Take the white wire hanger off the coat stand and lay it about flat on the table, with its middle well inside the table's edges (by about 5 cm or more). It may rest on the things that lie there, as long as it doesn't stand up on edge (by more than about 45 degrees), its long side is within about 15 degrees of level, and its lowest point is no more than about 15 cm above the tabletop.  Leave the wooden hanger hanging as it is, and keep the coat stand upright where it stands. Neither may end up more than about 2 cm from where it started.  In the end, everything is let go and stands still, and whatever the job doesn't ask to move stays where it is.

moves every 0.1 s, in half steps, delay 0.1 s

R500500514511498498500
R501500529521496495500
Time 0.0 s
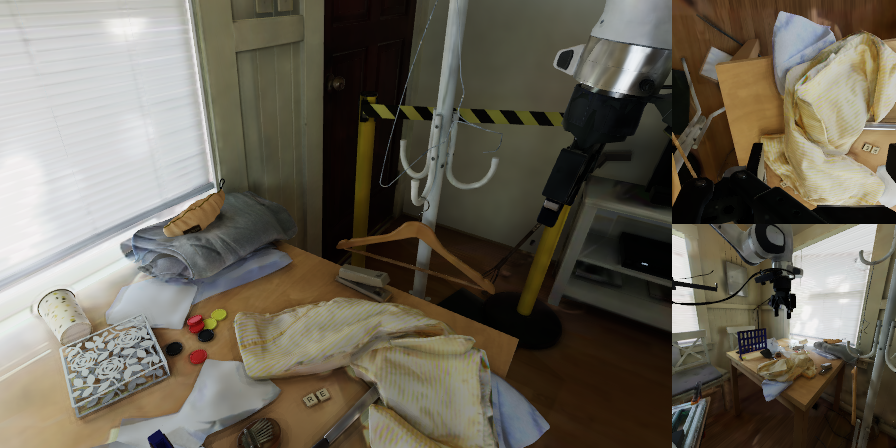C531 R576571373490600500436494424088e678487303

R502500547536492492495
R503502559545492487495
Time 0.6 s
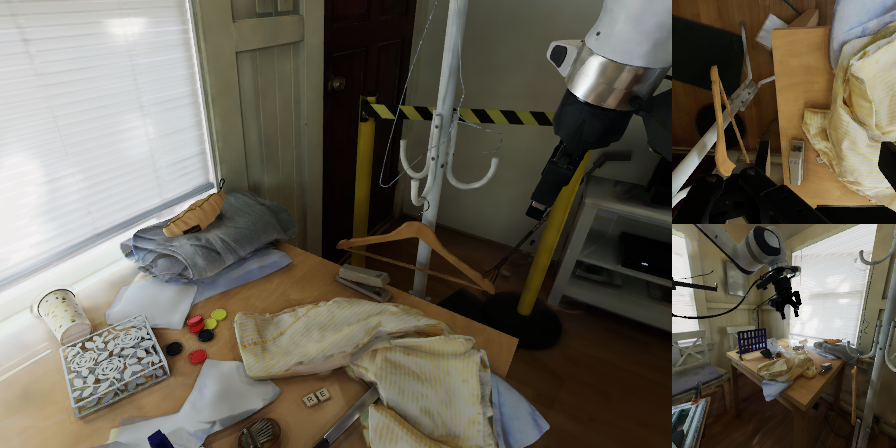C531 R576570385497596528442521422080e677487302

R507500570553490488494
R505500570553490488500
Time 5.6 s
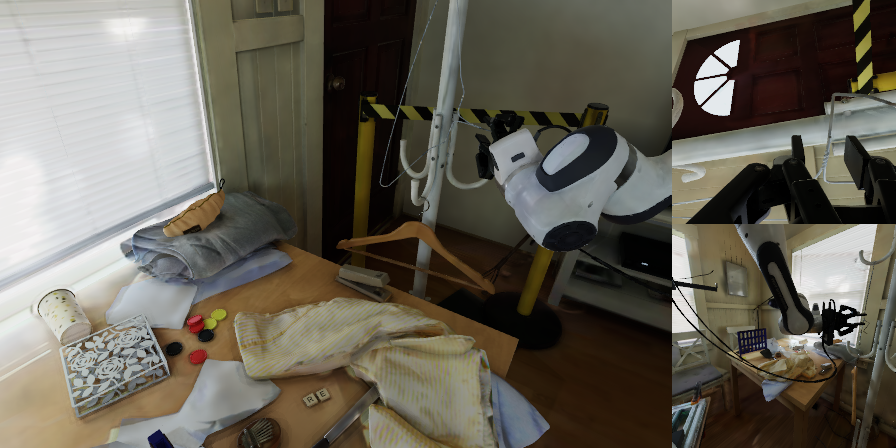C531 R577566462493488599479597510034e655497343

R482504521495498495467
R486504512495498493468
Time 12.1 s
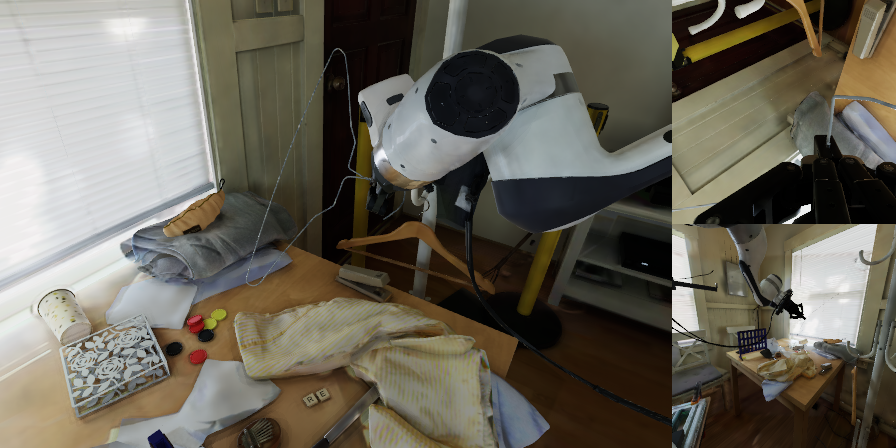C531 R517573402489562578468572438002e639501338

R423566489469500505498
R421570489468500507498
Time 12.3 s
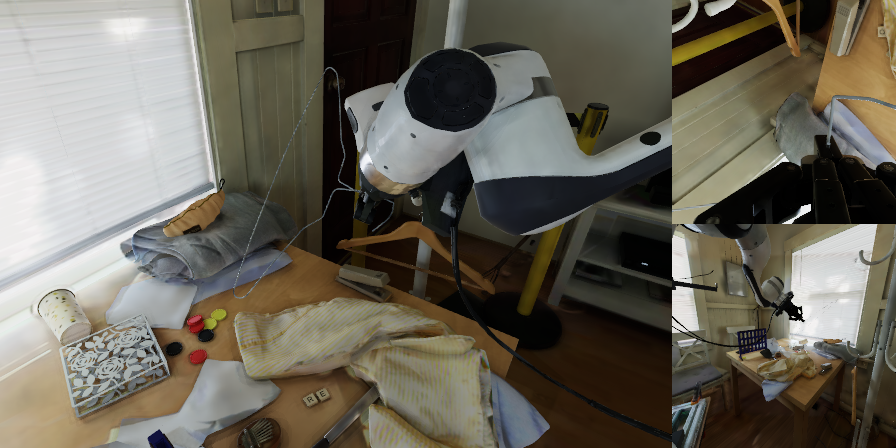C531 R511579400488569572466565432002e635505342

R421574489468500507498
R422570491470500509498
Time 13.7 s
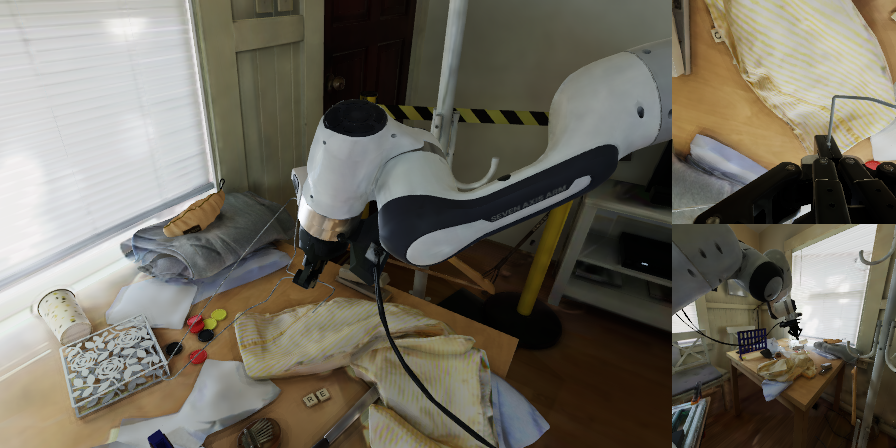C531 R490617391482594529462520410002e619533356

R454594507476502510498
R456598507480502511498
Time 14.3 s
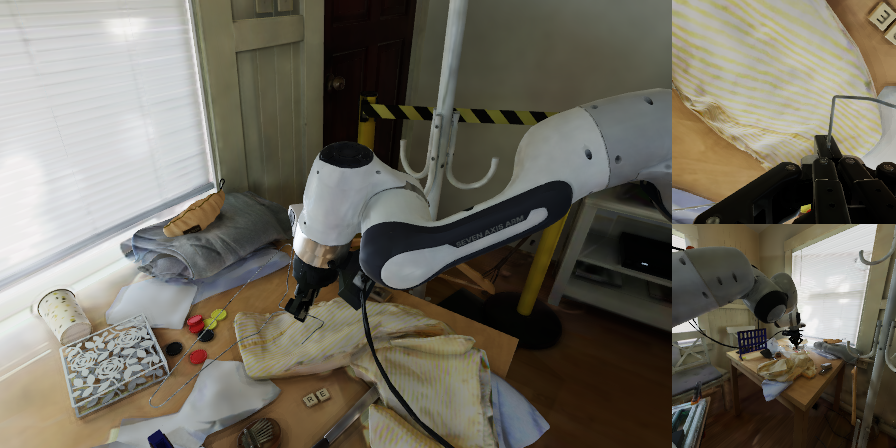C531 R486638389479597512461503408002e614548360

R473562514497502506498
R477546517
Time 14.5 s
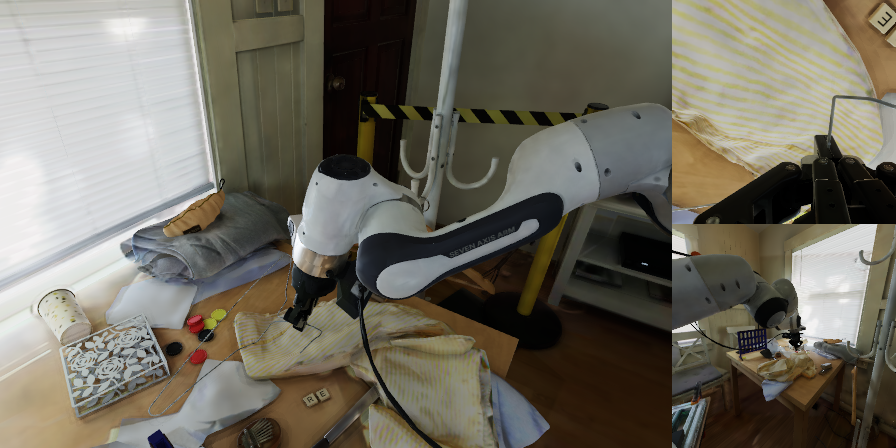C531 R485641389479597510461501408002e614551360

R479532517
R481522519503500505498
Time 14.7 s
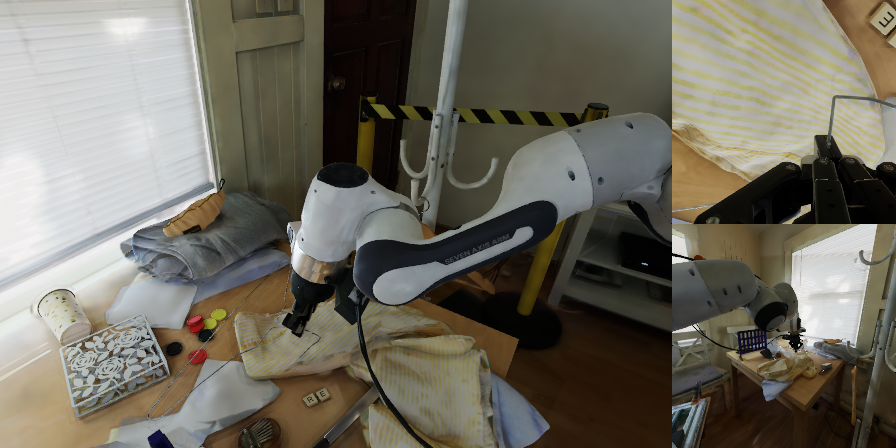C531 R485644389478597509461500408002e613553360

R483516517505500505498
R485514518505502505534
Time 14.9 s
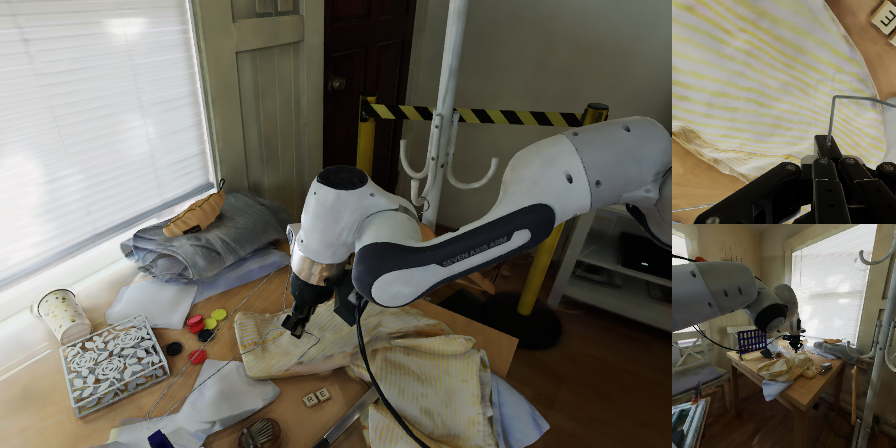C531 R484645389478597509461500408002e613554360

R487512518506502503534
R487510518504502503531
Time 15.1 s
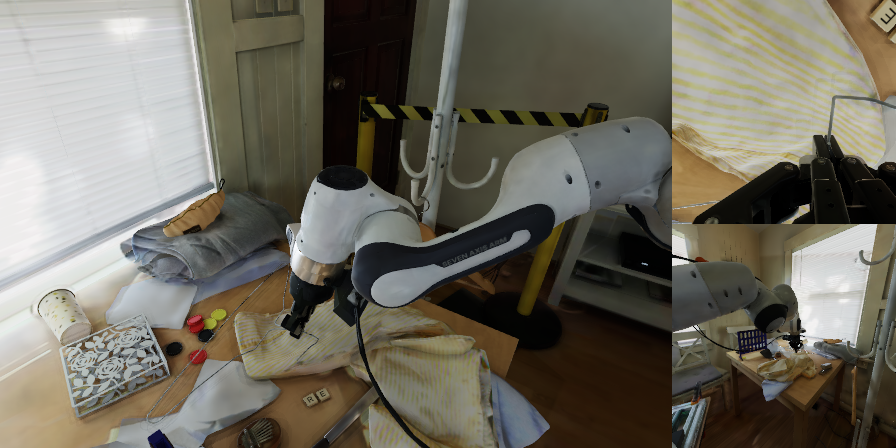C531 R484645389477597509461500408014e613554359

R489510516504502503522
R490478513504502503517
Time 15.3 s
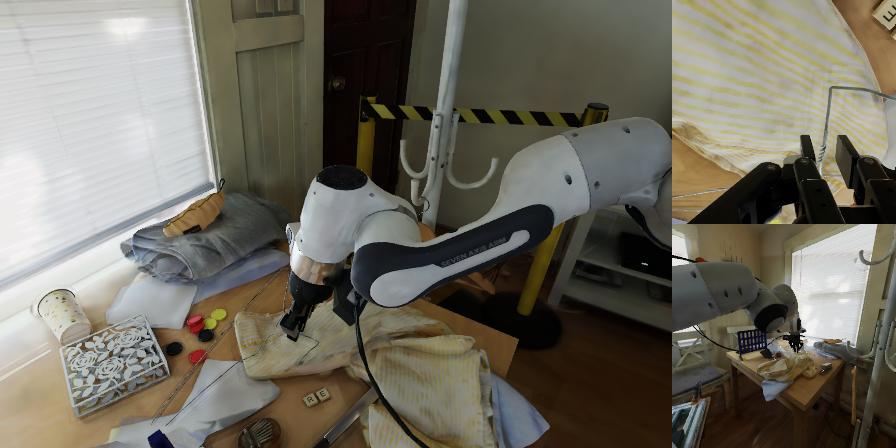C531 R484645389477597510461500408028e612555359

R492446511504500503507
R494408511504500503513
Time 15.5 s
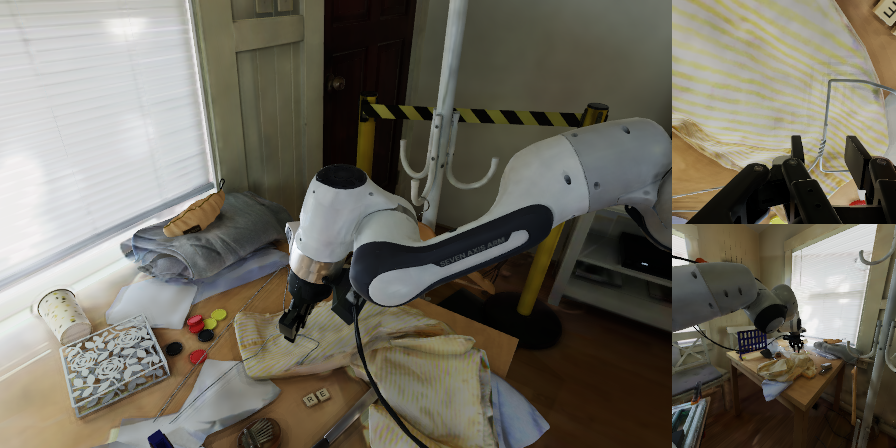C531 R483643390476597510461500408040e612554359

R498380510504500501508
R505366507503500496507
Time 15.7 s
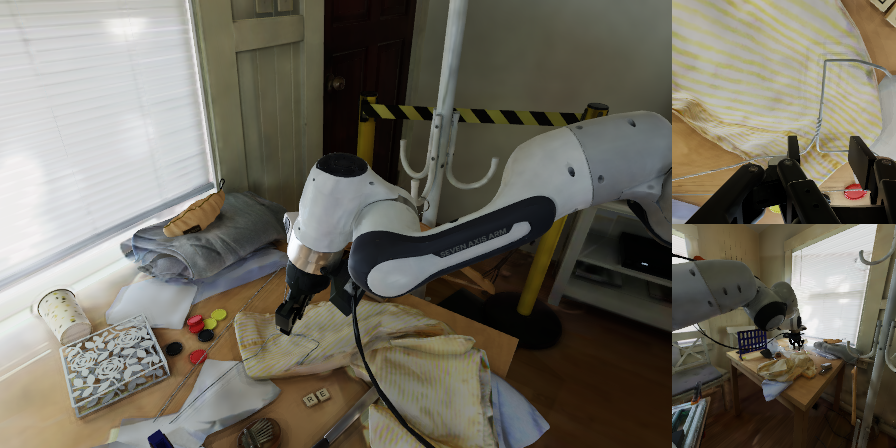C531 R481635390474596510461499408049e613551358

R513362506
R515406507
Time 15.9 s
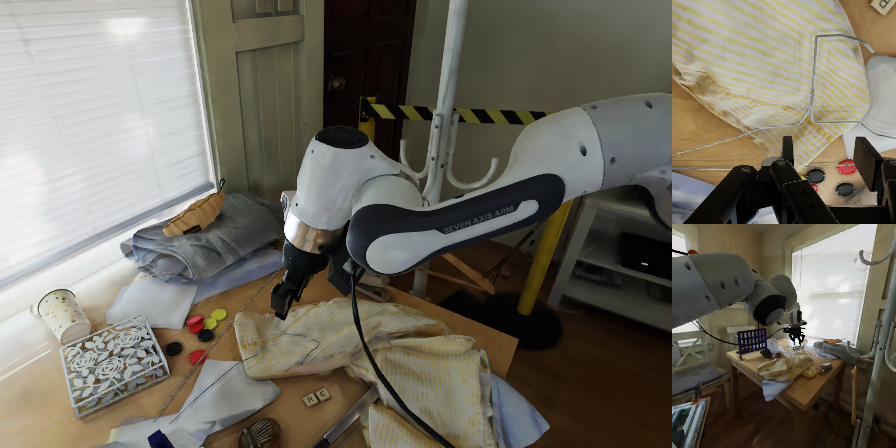C531 R481624390474596510461499408048e613546357

R515450507
R515490507
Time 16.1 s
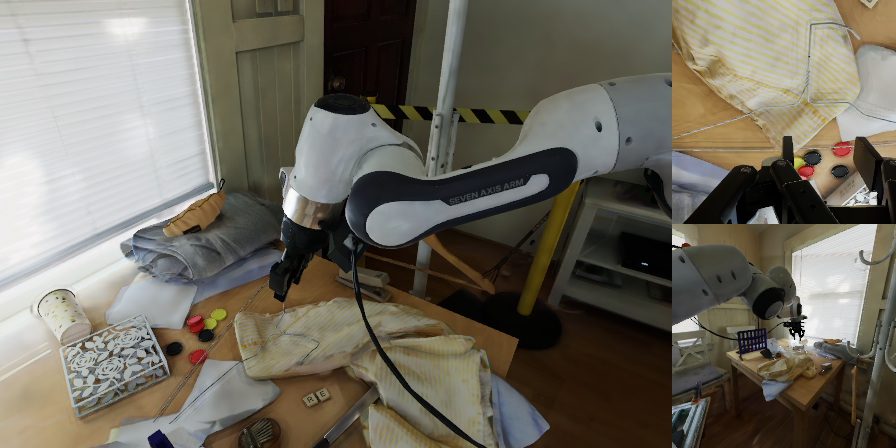C531 R481618390475596510461499408048e614544357

R513510506
R511514506
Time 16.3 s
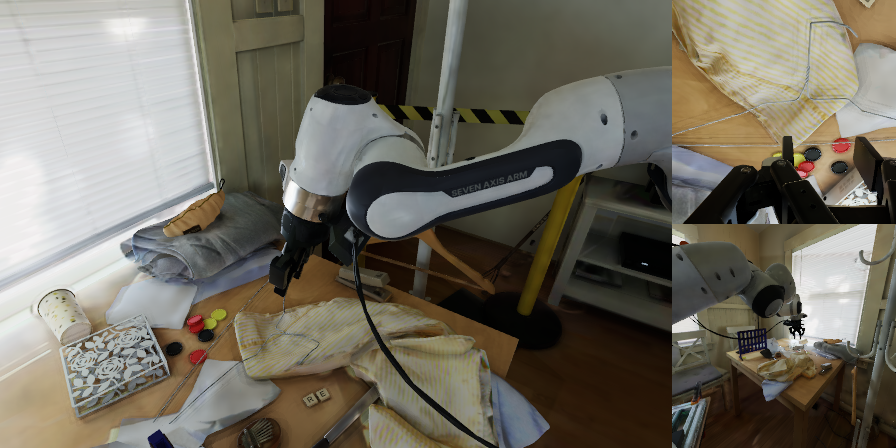C531 R481616390475596510461500408048e614543356

R509512506
R505508505
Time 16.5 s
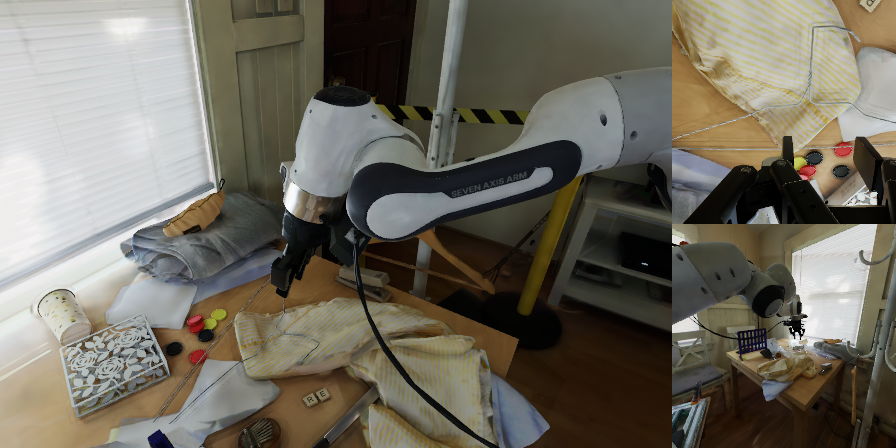C531 R482618391476597511461500408048e614543356

R504504503
hold
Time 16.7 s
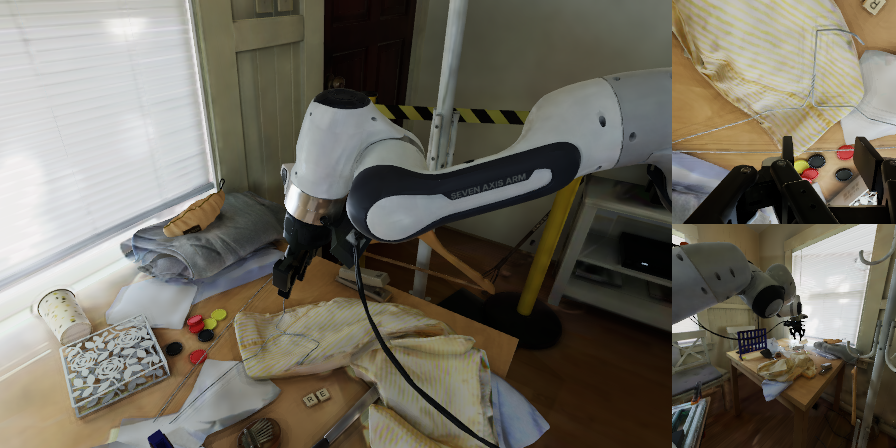C531 R483618391477597511461501408048e614543356

hold
hold
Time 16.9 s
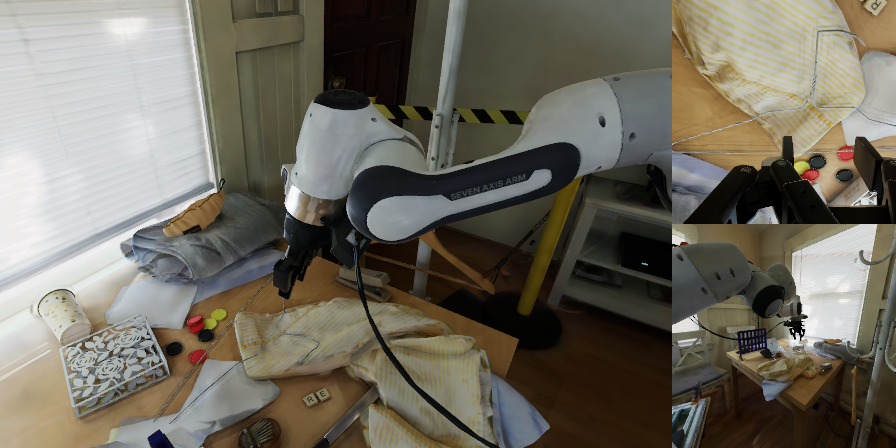C531 R483618391477597511461501408048e614543357

hold
hold
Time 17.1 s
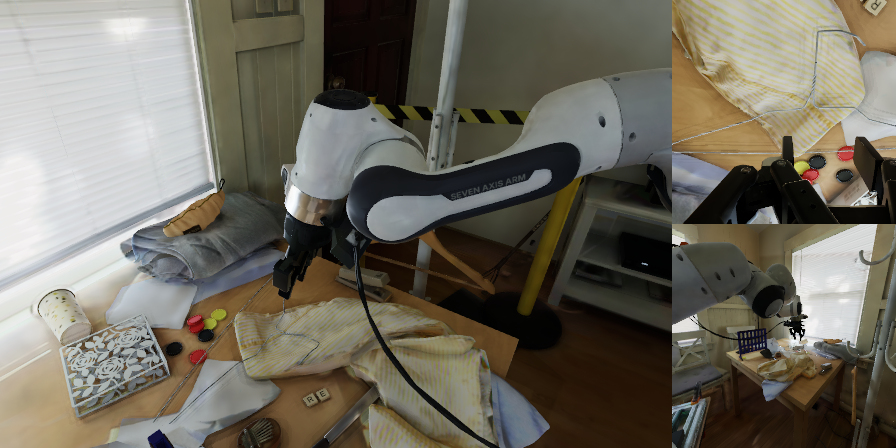C531 R483618391477597511461501408048e614543357

hold
hold
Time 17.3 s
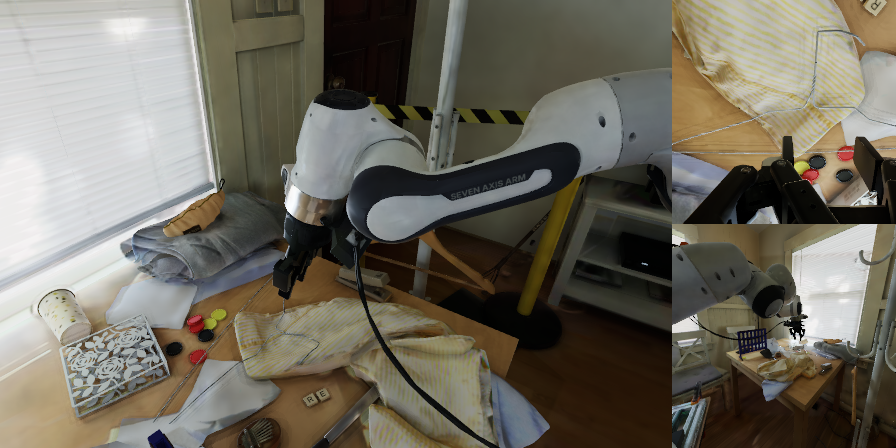C531 R483618391477597511461501408048e614543357

hold
hold
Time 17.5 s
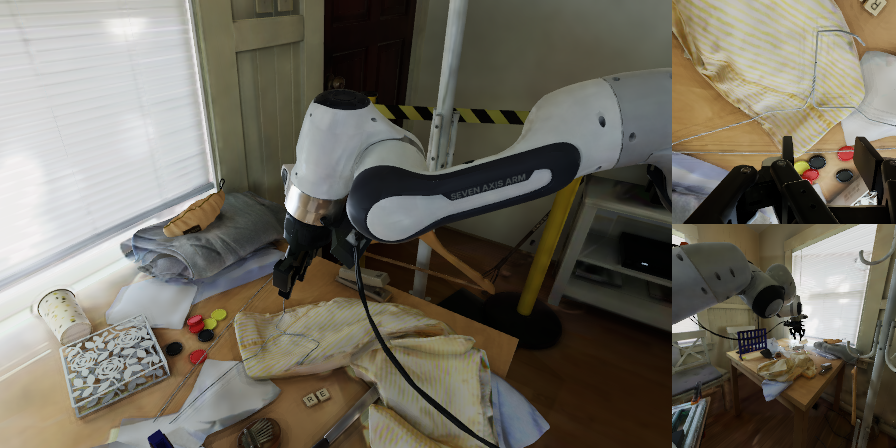C531 R483618391477597511461501408048e614543357

hold
hold
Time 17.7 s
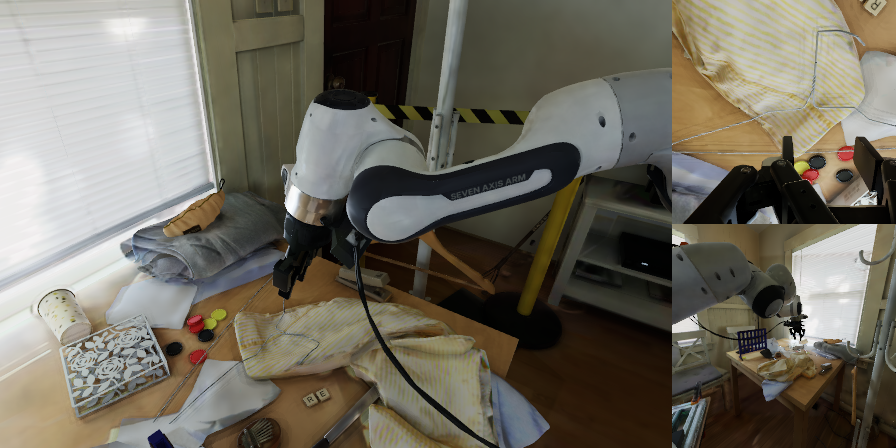C531 R483618391477597511461501408048e614543357

hold
hold
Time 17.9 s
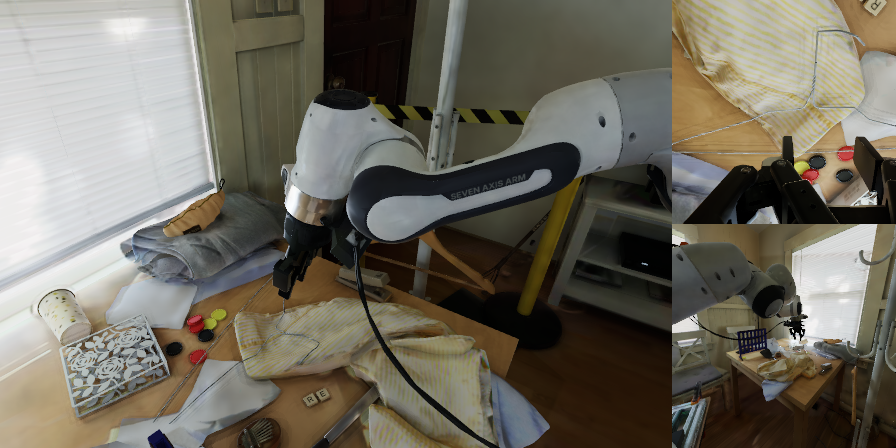C531 R483618391477597511461501408048e614543357

done
